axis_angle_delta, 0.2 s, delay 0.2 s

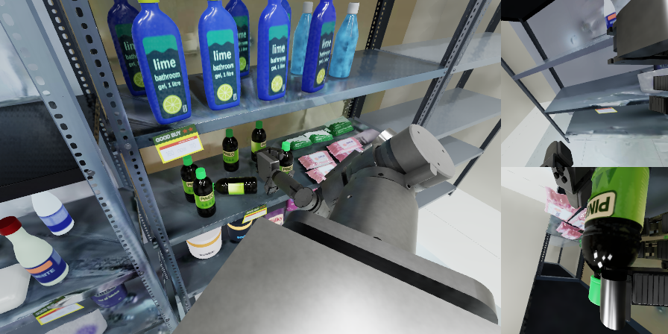R 297 -746 102, -40 -88 -27, -82 47 -33, 62, tips -59 -55 143, -77 -130 143, -49 -141 138, -6 -89 61. L 444 392 -49, 83 33 -45, 32 -94 -11, 129, tips -62 47 147, -95 192 126, -74 219 119, -11 105 32. Base. Head -59 38. Camera 27 -49 655, 41 -68 -61, -85 -52 0

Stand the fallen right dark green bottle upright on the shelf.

right position: 0.2 -0.2 0.5; rotation: -0.63 -0.76 -0.14 0.5; gripper: 10.4; thumb: 0.0 1.6 0.6; index: -1.4 -2.2 0.4; middle: -1.8 -3.2 0.6; ring: 0.0 0.0 0.1
left position: 0.0 0.0 0.0; thumb: 0.0 0.0 0.0
base: 0.0 0.0 0.0
